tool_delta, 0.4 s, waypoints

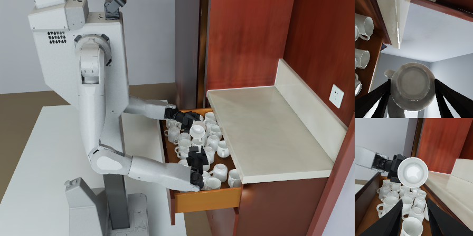R 105 1085 1317, 7 -17 98, 97 -21 -11, 40. L 109 1072 1486, 67 -6 -74, 13 -97 20, 68. Base. Camera 1342, 0 56 83, 100 0 0

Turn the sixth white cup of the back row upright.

R504500550512512494501 L490514489484499469459 B500500502
